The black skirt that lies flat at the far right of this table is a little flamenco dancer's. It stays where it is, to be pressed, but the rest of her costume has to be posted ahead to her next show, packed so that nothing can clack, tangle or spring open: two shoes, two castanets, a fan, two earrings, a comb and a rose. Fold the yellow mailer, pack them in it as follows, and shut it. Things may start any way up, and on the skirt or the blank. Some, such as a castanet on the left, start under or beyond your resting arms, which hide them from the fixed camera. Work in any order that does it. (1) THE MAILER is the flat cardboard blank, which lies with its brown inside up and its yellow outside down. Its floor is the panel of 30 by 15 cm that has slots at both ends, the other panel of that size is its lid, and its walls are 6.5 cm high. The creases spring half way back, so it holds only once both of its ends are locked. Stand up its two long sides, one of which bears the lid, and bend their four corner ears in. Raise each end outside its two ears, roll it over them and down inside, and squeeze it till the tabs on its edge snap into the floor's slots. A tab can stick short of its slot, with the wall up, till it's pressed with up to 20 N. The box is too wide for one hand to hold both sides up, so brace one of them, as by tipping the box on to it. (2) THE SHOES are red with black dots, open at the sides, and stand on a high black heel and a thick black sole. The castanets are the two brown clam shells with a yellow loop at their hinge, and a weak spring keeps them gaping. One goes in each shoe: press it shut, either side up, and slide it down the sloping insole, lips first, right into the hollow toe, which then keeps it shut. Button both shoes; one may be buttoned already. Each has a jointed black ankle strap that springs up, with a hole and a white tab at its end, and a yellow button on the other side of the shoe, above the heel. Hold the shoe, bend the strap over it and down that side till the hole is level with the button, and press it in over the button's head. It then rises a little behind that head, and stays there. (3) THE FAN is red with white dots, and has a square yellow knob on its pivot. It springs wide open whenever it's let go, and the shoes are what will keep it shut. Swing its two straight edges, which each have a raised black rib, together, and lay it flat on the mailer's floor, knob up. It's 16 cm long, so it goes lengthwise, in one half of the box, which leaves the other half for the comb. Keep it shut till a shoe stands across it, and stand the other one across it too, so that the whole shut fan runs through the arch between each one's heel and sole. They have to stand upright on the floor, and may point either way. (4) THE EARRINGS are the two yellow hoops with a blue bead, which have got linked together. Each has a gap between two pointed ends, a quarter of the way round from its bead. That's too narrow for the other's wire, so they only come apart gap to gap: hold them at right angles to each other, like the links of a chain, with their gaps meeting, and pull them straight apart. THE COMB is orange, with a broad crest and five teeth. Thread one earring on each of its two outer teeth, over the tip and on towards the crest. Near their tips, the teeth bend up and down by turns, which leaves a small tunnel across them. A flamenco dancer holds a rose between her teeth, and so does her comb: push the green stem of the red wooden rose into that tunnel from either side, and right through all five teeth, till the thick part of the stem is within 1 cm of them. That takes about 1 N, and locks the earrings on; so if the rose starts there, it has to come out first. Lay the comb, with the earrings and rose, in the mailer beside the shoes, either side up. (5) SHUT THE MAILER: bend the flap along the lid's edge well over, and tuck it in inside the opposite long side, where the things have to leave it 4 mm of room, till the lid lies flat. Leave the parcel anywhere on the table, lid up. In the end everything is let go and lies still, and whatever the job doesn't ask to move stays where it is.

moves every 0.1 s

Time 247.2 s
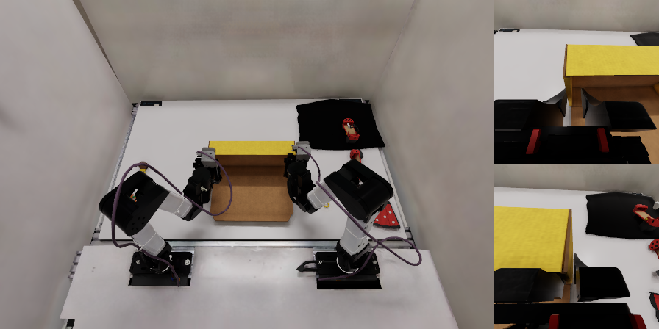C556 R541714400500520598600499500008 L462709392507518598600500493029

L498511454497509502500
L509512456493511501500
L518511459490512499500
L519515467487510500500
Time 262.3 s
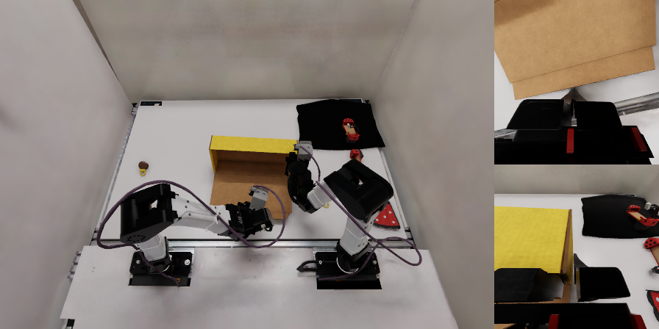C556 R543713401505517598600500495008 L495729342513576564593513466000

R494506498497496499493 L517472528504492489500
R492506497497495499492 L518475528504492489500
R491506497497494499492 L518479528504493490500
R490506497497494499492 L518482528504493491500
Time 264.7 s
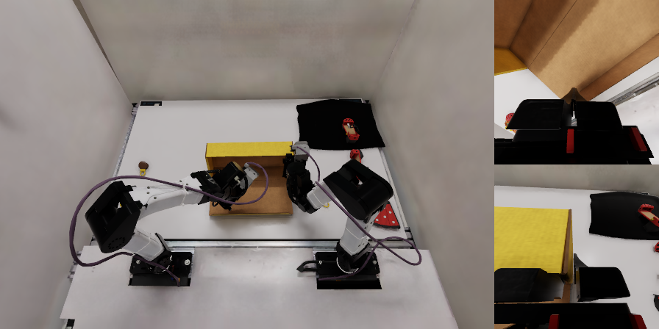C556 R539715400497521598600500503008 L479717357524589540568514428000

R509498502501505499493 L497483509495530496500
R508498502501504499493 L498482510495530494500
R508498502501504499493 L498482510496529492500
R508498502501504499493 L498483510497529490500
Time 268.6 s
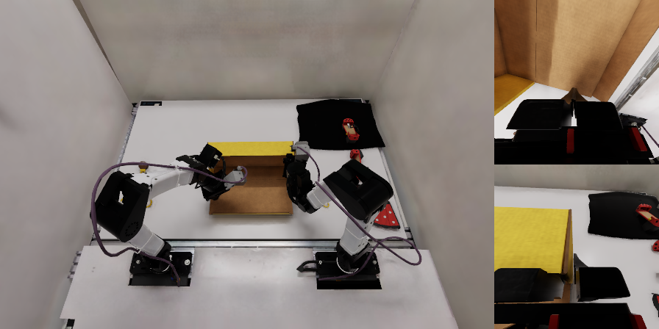C556 R540715400499520598600500501008 L468723364537592512525502403000

R505499501 L508494502500501496500
R504499501 L506495503501501497500
R505499501 L504496502
R504499501 L502498501
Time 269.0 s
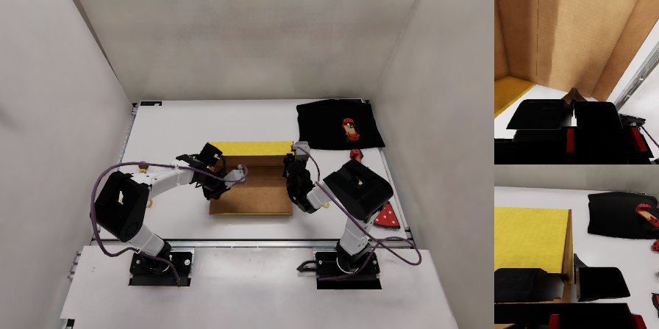C556 R540715400499520598600500501008 L469722364539591511524501403000

R503499501 L502498501
R503499501 L501498501
R503499501 L501498501
R503499501 L501498501
R503499501 L501498501
R503499501 L502498501
R503499501 L501498502
R502499500 L501498501
R502499500 L501498501
R502499500 L501498501
R502499501 L501498501
R502499501 L501498501
L501498501
L501498501
R502499498496500500493 L502498491
R502498496492500500493 L503498481
R502498494488499500493 L503499472
R501498493485499500493 L499503465
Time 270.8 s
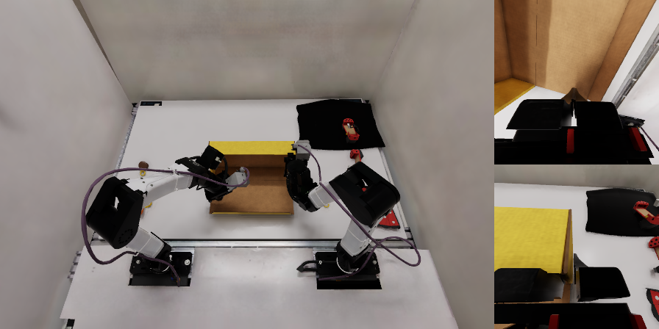C556 R541714399501524597600499499008 L472719362542590513521504402000

R500500493484498500493 L494503463497496503500
R499503491482497500493 L491500464497495503500
R500505489481497500493 L490495465497495504500
R500505488481497500493 L486495463496494505500
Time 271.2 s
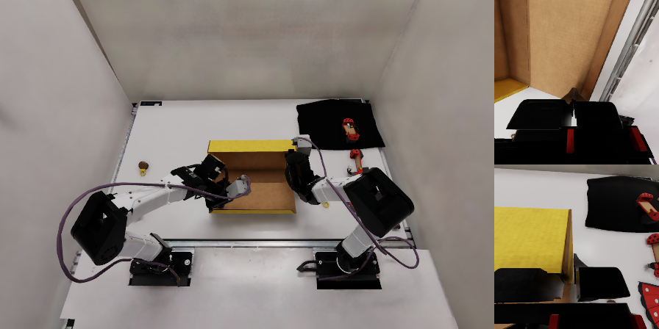C556 R542713397501538592600499500008 L475714352546587514519505402000

R499506484479497501493 L484497461495494507500
R498507481477497501493 L482500460494494508500
R499508478476498502493 L481500462493494508500
R499508475475499502493 L480501465493494508500
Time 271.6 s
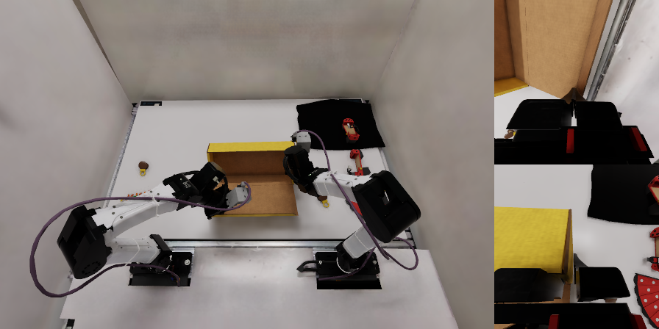C556 R541714394499554584600499501008 L476709342548587514519505402000

R501509473474499501493 L480500468494494509500
R501509471474499501493 L481499469495494509500
R502508471473499501493 L483496479495494509500
R502509470473499501493 L484491490496494508500
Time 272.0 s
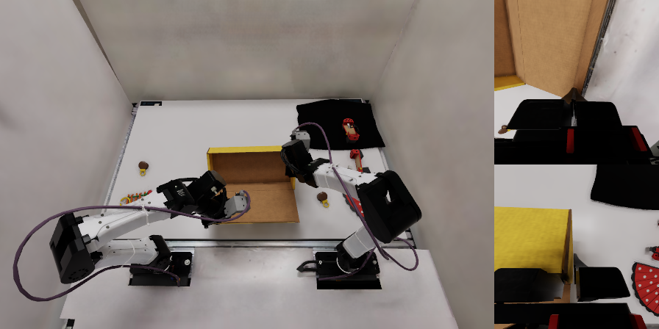C556 R541714389499570572600500502008 L474706334546588511518503402000

R502511471473500501493 L486502496497493507500
R501515471472500501493 L488514496498494506500
R501519470471500501493 L487520495498495506500
R501518470470500501493 L487519496498495506500
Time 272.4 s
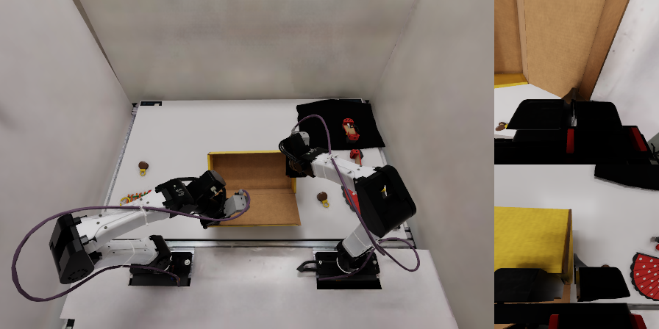C556 R541716385499581558600500501008 L473705333545589511521502402000

R500516470471500501493 L490515498499496505500
R500515469471499501493 L492512500500496504500
R501515467470499501493 L492512500500496504500
R502515465470499501493 L491512500500496505500
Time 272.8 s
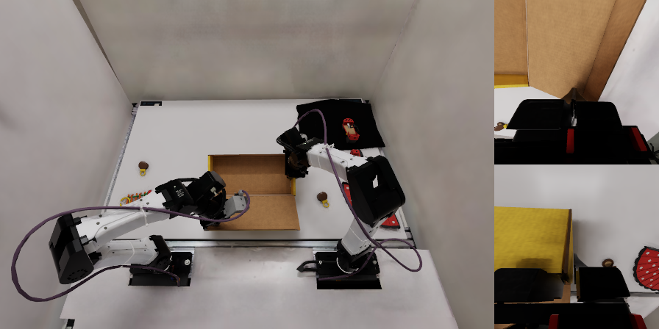C556 R541720381499592538600501500008 L473706333544589511521501402000

R503514466469499501493 L491512500500496505500
R503513467469498500493 L491512500500497505500
R504513467468498500493 L491512500499497505500
R504513465468497500493 L491512499499497505500
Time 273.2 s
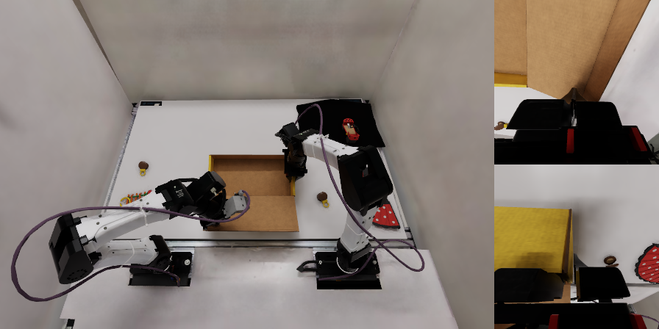C556 R540723380499598521600502499008 L473706333544589511522502402000

R504514462467497500493 L491512499499497505500
R505514460466497500493 L491512499499497505500
R505514459465497500493 L491512499499497505500
R505513458466498500493 L491512499499497505500
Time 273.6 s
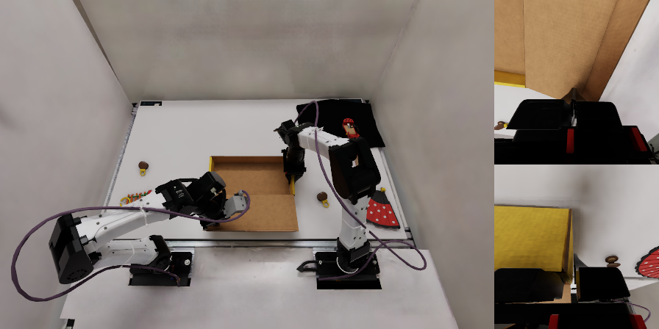C556 R540726380498600504600502499008 L473706333544589512522502402000

R506510458469498500493 L491512499499497504500
R505509460477498500493 L493509499499498503500
R505508463483497500493 L496505500
R504507468489497500493 L498502501
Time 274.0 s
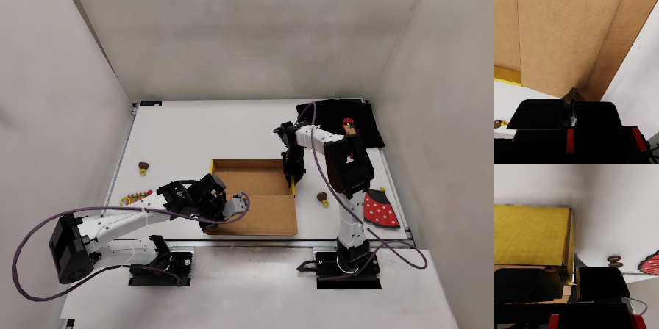C556 R540728377498600493600502498008 L471708333541590511523502403000

R505508470491497500493 L498502501
R500500500500500500493 L500500500
R500500500
hold
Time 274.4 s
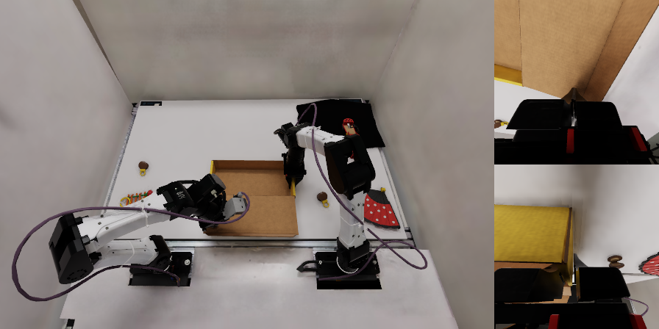C556 R540728376497600494600503498008 L471708333541590512523502403000

hold
L495492506503496495500
L490483512507492491500
R499500498498500500514 L485476517510489487500
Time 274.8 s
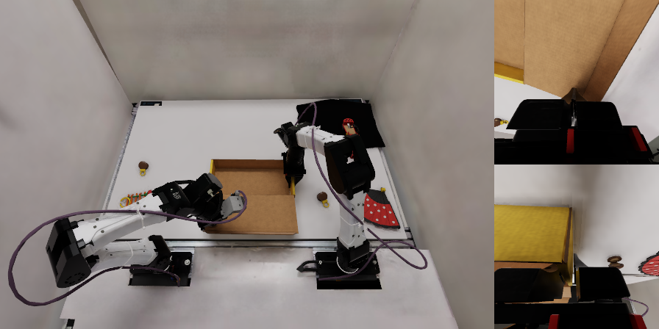C556 R540728377497600495600503498008 L470706334545588517527504404000

R500501496498500500508 L483472520512487485500
R501501495498500499521 L484476518510488488500
R502500492497500499512 L486481515508490491500
R503484490500500501510 L490487510505493494500
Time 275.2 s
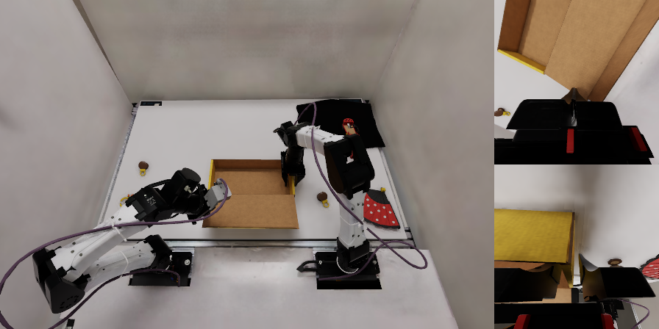C556 R539729379496600497600504498029 L465698339553578533541510409000

R504469489505500503500 L493492507503495496500
R505465489506500503500 L496495504502497497500
R504454488509500504500 L498498503
R504451488510500505500 L498499502
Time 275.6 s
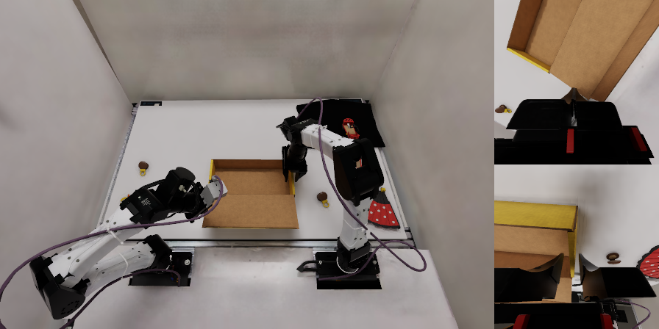C556 R539719380492599508600508499029 L464696341554576537544512411000

R506462485507500503500 L499500502
R510462485507501503500
R513461486507502504500
R514469485505502502500
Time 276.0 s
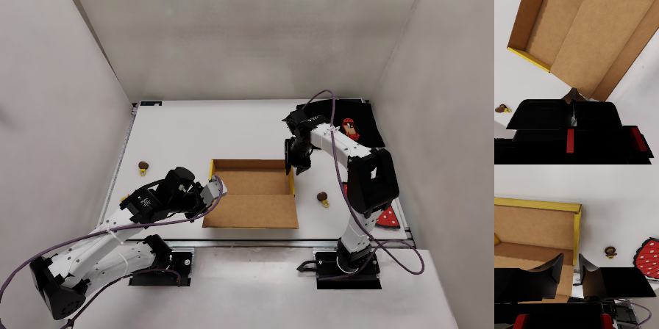C556 R539707381486597521599514500029 L464696341554576537545512411000

R526475491505505502500 L502497508498495498514
R536484496505506501500 L504495515496490496508
R544491500505507501500 L506492519495487495507
R545493506508504501500 L511486525495485492500
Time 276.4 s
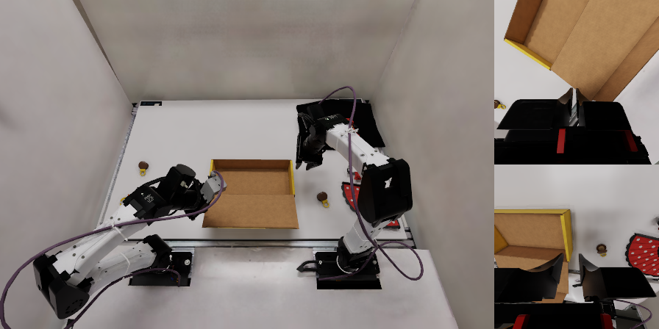C556 R549702383487595529598516492029 L463698343550578537552507415007

R542494512512499500500 L514478529497484489500
R533495511512496500500 L515474529499486488500
R533496512513495499500 L515474528500486488509
R533496513514494498500 L516475528500486488509
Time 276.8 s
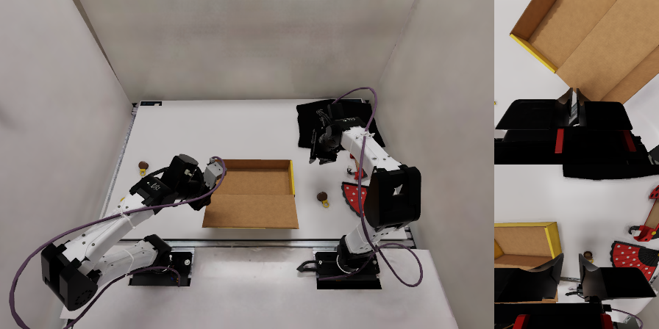C556 R561701388489591540598516491029 L465696349548578540565499424012

R533496513514494498500 L515476527500487488507
R536495513515495496500 L514476529500486488506
R537494514516495495500 L514476529500486488506
R536494512516495495500 L514475529500487488500
